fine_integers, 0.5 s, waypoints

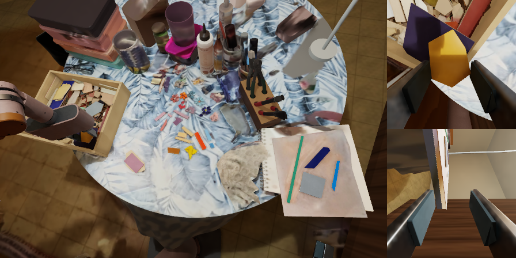R 226 -496 57, 96 -28 0, 0 0 100, 39. L 486 252 129, -1 3 -100, 39 -92 -3, 45. Camera 330 -190 734, 31 13 -94, 9 -99 -11
22633,-49603,5698,13251,9989,9997,3915,48648,25202,12859,-30546,-6147,9,4452

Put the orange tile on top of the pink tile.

22633,-49604,5697,13251,9990,9996,4018,43133,13787,11161,-30248,-7656,2,2514
